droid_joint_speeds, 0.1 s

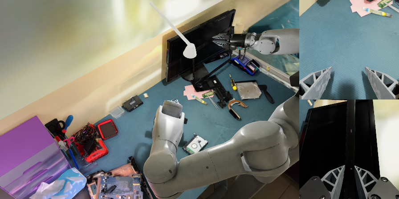R joints 11 -20 -34 -99 5 -5 -12, 575 -212 284, 83 51 -22, 24 3 97, 16. L joints 40 -26 -12 -107 -56 41 -9, 411 158 54, 34 -38 -86, -79 -62 -5, 62. Camera -87 632 1063, 52 -35 -78, -56 -83 0

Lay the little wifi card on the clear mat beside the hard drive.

[0.00, 0.00, 0.00, 0.00, 0.00, 0.00, 0.00, 1.00, 0.02, -0.09, -0.07, 0.09, -0.07, 0.00, 0.13, 0.22]
